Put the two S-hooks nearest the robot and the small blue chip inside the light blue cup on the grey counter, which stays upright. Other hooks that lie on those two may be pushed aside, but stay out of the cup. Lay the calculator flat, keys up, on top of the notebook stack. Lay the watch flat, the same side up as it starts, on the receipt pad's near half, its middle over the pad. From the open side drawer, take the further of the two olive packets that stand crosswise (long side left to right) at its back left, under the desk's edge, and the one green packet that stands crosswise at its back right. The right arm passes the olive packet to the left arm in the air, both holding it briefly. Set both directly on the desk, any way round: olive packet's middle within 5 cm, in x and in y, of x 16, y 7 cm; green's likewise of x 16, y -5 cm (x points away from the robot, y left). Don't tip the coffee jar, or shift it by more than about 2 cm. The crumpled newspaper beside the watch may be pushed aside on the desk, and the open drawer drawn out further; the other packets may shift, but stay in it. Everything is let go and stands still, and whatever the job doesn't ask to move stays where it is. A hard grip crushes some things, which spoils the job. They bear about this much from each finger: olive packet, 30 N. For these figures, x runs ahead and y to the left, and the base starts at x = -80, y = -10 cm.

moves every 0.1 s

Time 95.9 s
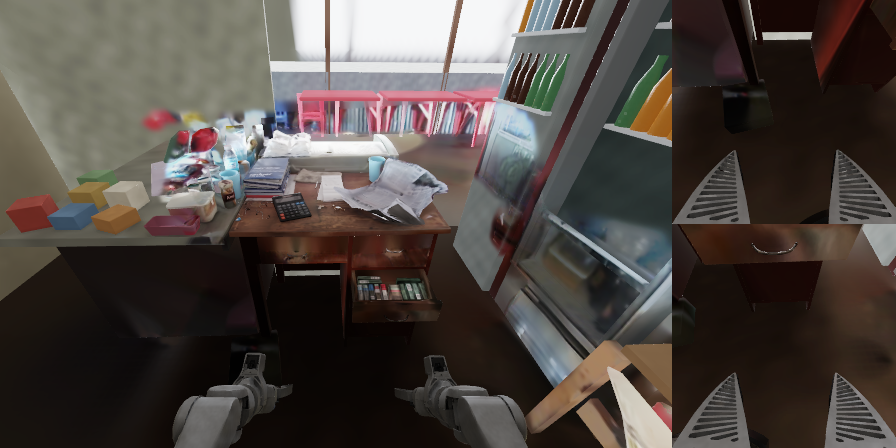C532 R565713355499586550600502500119e555609235 L455712356502584554600498499119e441609235 E500533

R495494495502500500500 L499492502500502500500 B500500498 E497499
R491487491504500500500 L497483504500505500500
R481475480507499500500 L494466509499510501500
R475466473509499499500 L492453513499513501500
R471462466510500499500 L489443516500515502500
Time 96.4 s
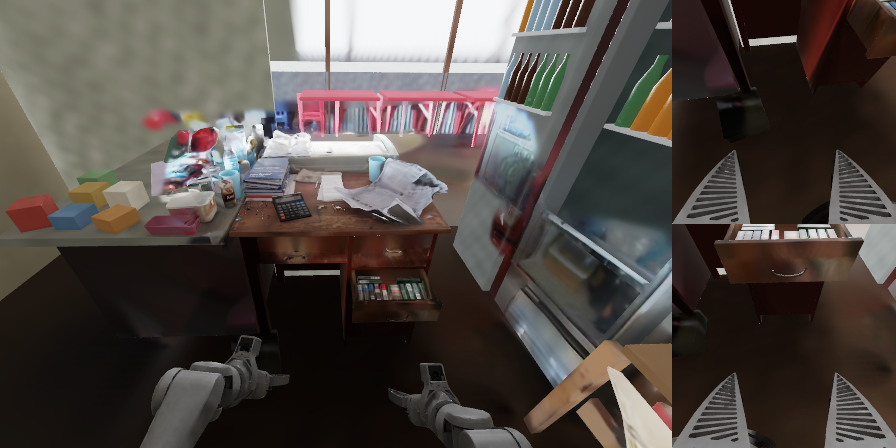C532 R557700349499580560600501501119e552604219 L454697359510585552599498485119e430606239 E500533

R470461464510500500500 L487441516500516502500
R470460463511499500500 L486440516500519505500
R472460463511499499500 L486440516500522508500
R473463464510500499500 L486442514500525512500
R475465466509500500500 L484444513500527515500
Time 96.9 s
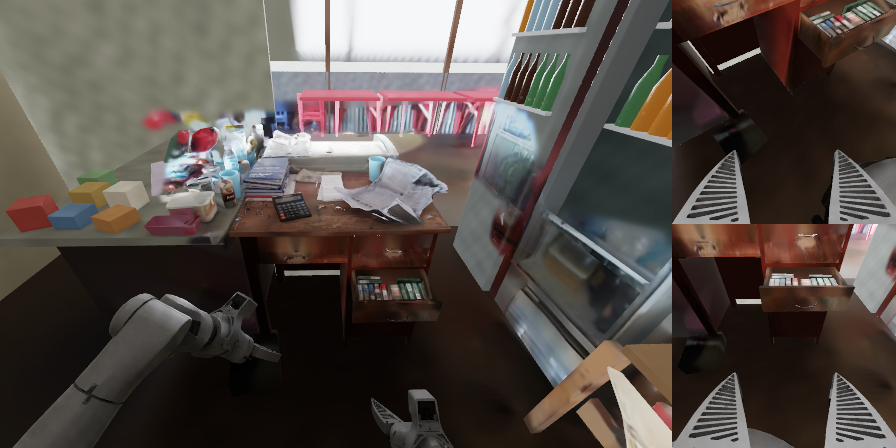C532 R541680333498566575600501502119e549589193 L452670363521587544585505448119e405590256 E500533

R482474475507500500500 L482449510501528518500
R489482482504500499500 L477450513503527520500
R495491491 L486454512503527519500
R498497496 L487454514504527518500
L488454516505527518500e490434530
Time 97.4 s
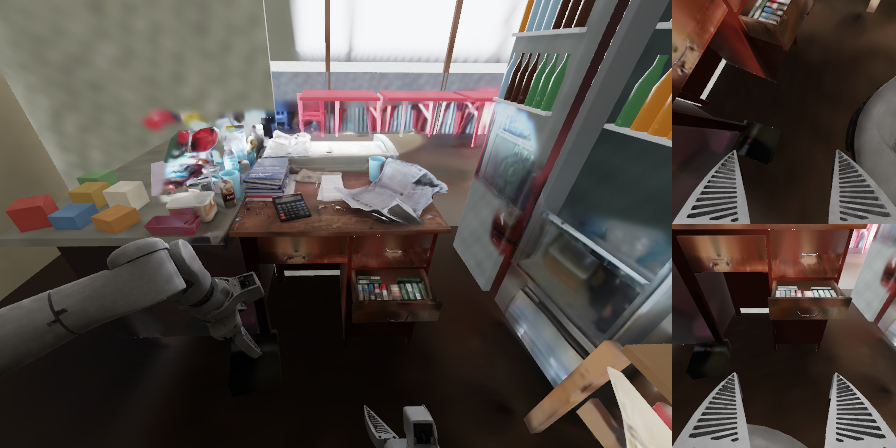C532 R537673327498562578600501502119e550582185 L448654362513594533544524414119e389556276 E500533

L490455515505528519500e496444525
L493454518506528518500
L498457515505527517500
L499461510505527518500
L501463509504528518500
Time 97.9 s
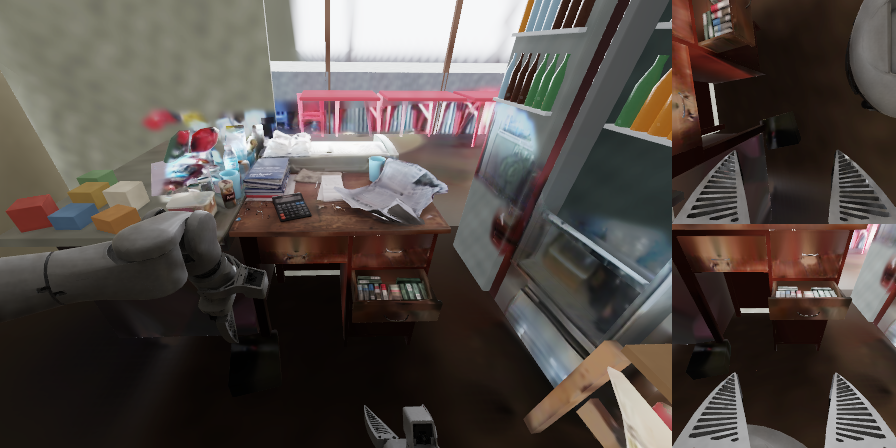C532 R537673327498562578600500502119e550581184 L445638364498594534488533406119e388538284 E500533

L501466506503528518500
L501468505503528518500
L501470502503528518500e502458507
L500460510505528517500
L501454516506529517500
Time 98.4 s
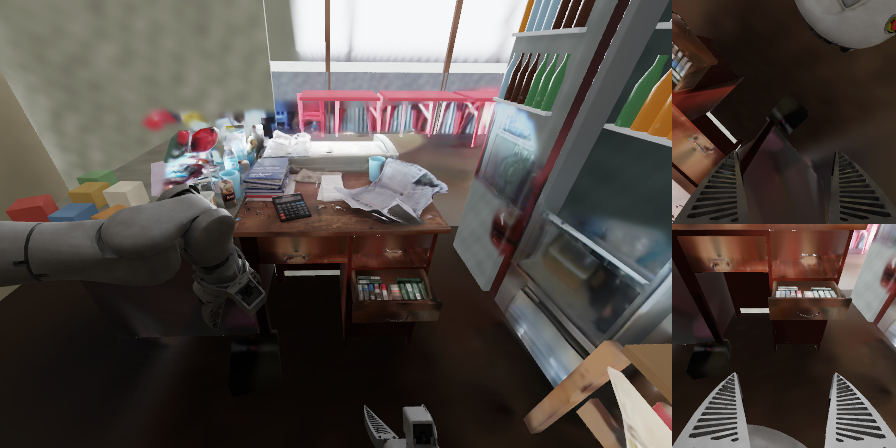C532 R537673327498562578600500502119e550581184 L444627362486592537437521426119e389523288 E500533

L501458512505529518500
L502459512506527517500
L502461511506526516500
L502471507503520513500e506470496
L502478505502515510500e506476498
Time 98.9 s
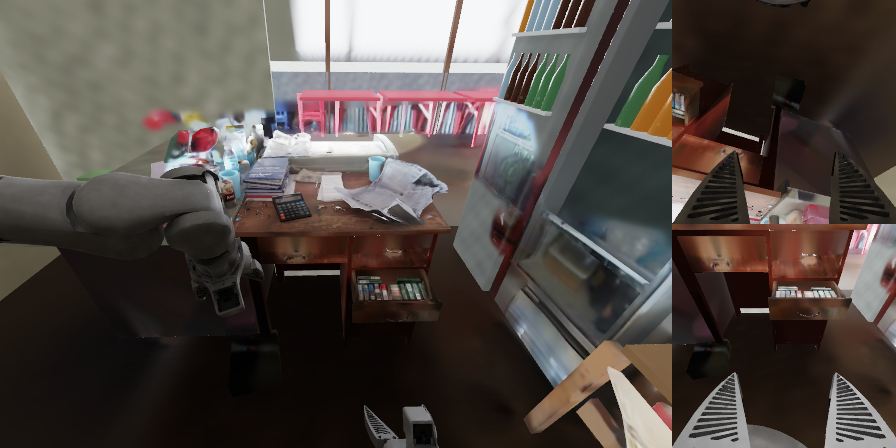C532 R537673327498562578600500502119e550581184 L444614364480586548409502459119e392507287 E500533

L502486505502508505500
L501493504502503502500
L501498501
hold
hold
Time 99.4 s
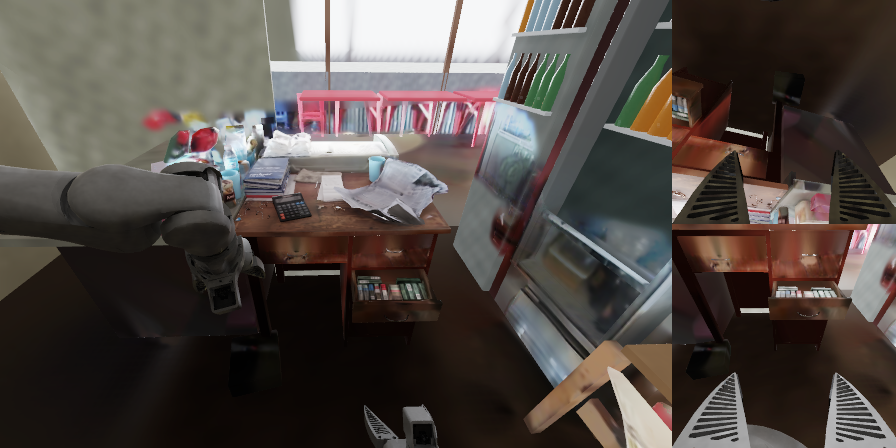C532 R537673327498562578600500502119e550581185 L444611365480584550407500463119e392504287 E500533

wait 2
B505499500
B510498500
B515497500
B519497500
B521496501
B522495500
B522495500
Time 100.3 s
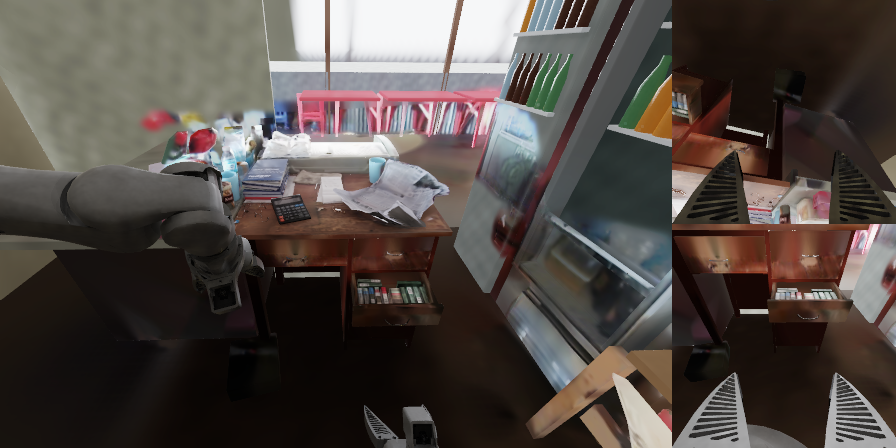C533 R539673322498562578600500502119e552581179 L446611360480584550407500463119e394504281 E500533

B522495500
B522495500
B522495500
B522495500
B522495500
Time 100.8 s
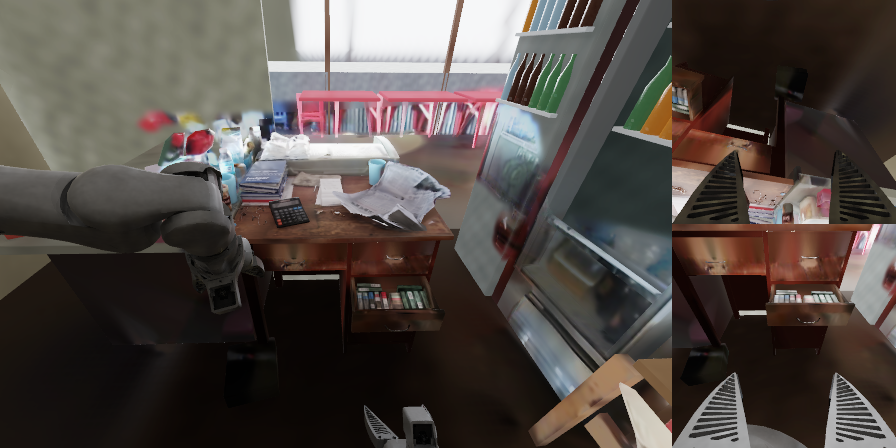C533 R535675330498562578600500502119e547584187 L442613368480584550407500464119e390507289 E500533

B522495500
B522494500
B522494500
B522494500
B522495501
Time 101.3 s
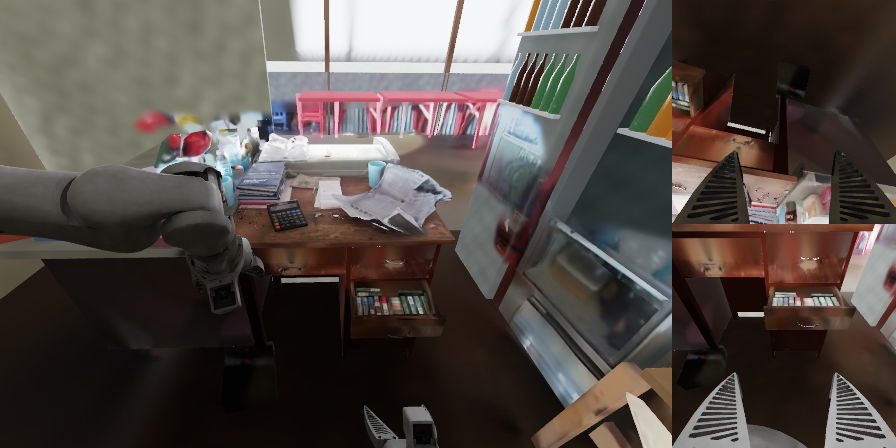C532 R532670322499562578600500502119e544579179 L440608360480584550407500464119e387502282 E500533

B522495500
B522495500
B522495500
B522495500
B522495500
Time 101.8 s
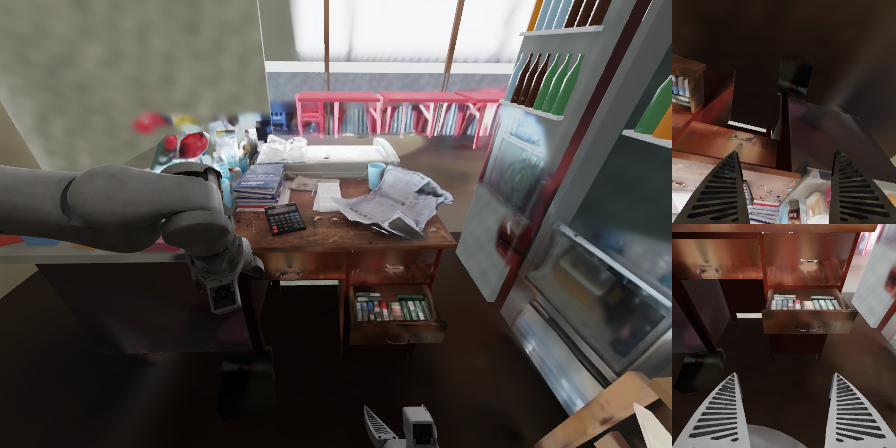C532 R536671326499562578600500501119e548579183 L444609364480584551407500464119e391502287 E500533

B522495500
B522494500
B522494500
B522494500
B522495500
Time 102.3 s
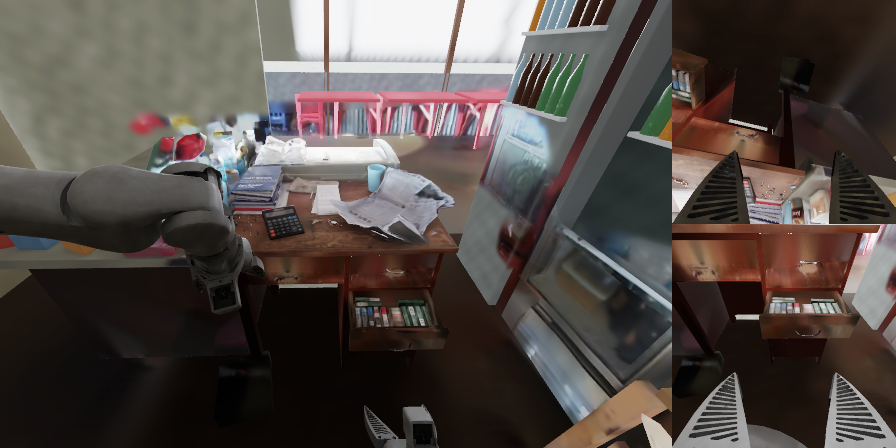C532 R537671324499562578600500501119e548579181 L444609362480584550407500464119e392502284 E500533

B522495500
B522495500
B522495500
B522495501
B522495500
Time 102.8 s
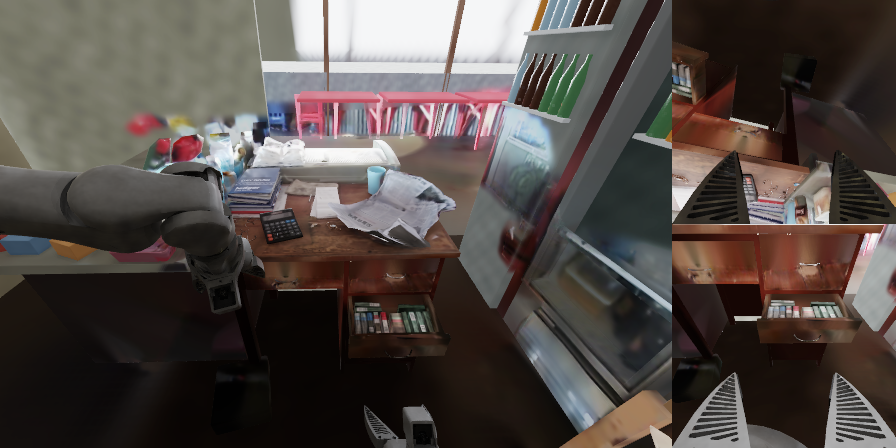C533 R535672323498562578600500502119e547581181 L442610361480584550407500464119e390504283 E500533

B522495500
B522494500
B522494500
B522494500
B522495500
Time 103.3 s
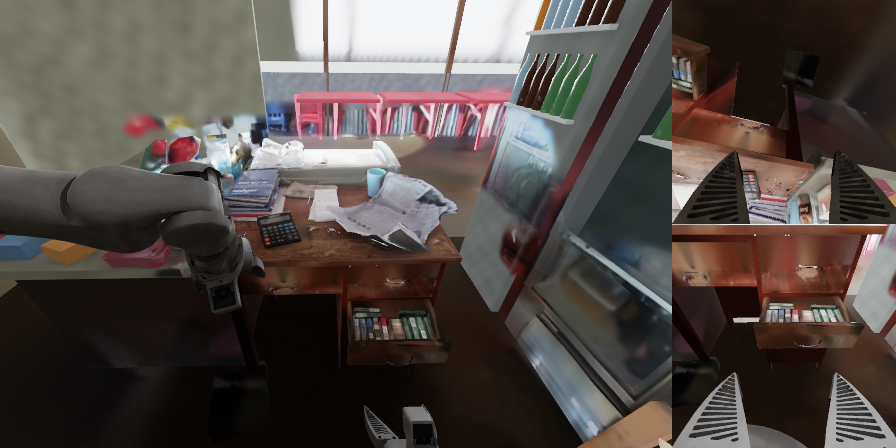C533 R535674325498562578600500502119e548582182 L442611363480584550407500463119e390505284 E500533

B522495500
B522495500
B522495500
B522495500
B522495500
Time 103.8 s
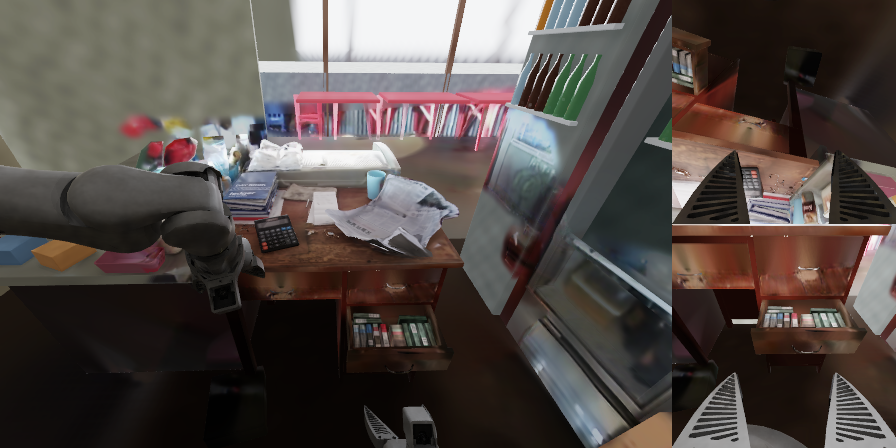C533 R532672326499562578600500501119e543581183 L439610364480584550407500464119e386503287 E500533

B522495500
B522494500
B522494500
B522494500
B522495500
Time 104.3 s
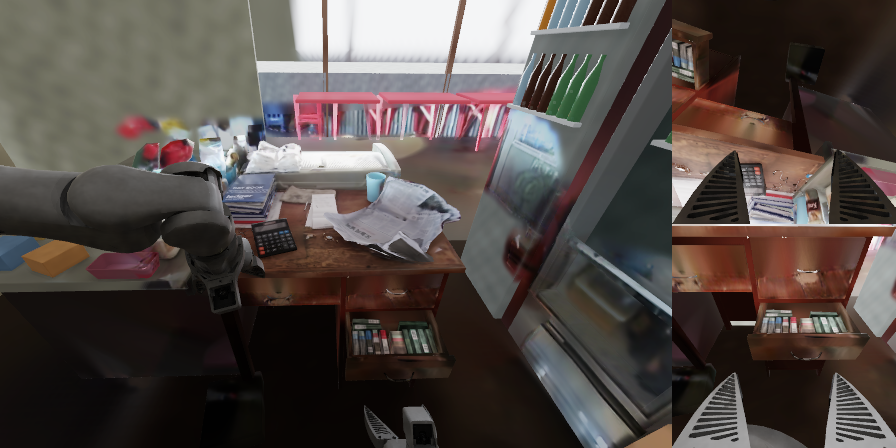C533 R535674325499562578600500502119e547583182 L443612363480584550407500464119e390506285 E500533

B522495500
B522495500
B522495500
B522495501
B522495500
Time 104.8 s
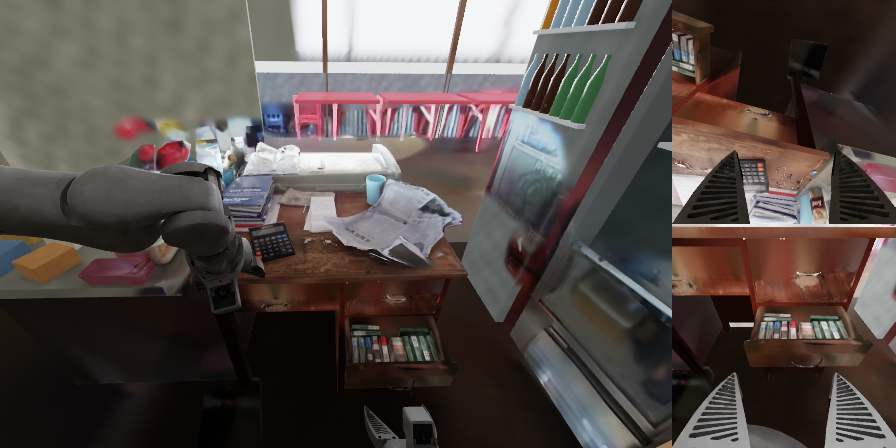C532 R535674324498562578600500502119e547582181 L442612362480584550407500464119e390505284 E500533

B522494500
B522494500
B522494500
B522495500
B522495500
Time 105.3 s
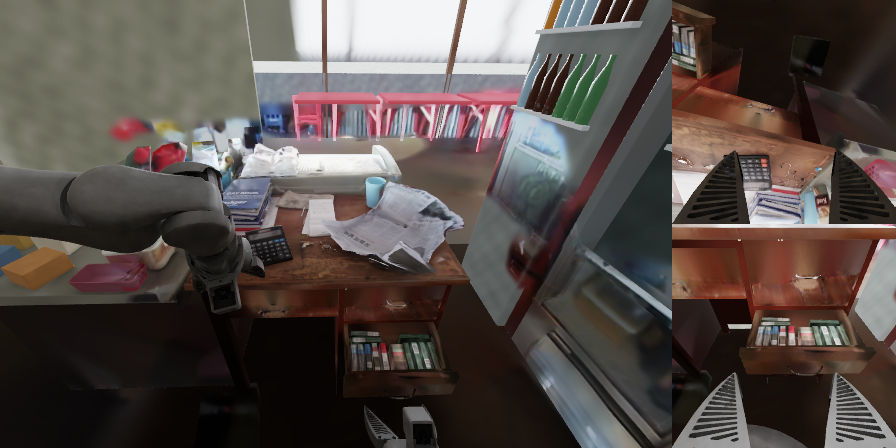C532 R537672323498562578600500502119e549580180 L444610360480584550407500463119e392503282 E500533

B522495500
B522495500
B522495500
B522495500
B522495500
